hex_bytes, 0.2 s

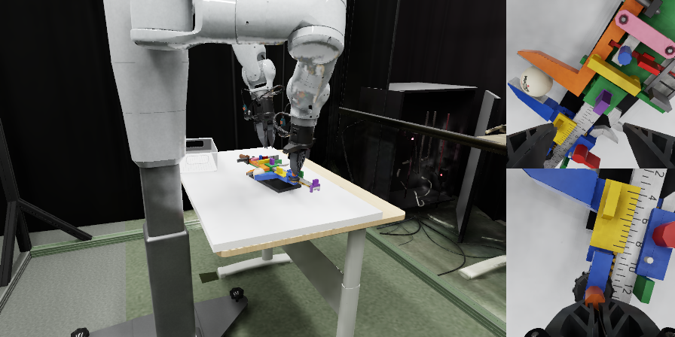R 138 332 954, -8 99 12, 69 -3 73, 0. L 57 284 1105, 14 94 -31, 46 22 86, 52. Camera 422, 0 32 95, 100 0 0

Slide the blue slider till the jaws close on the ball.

800800800800800800FFF7FE88481282A7DE72955E
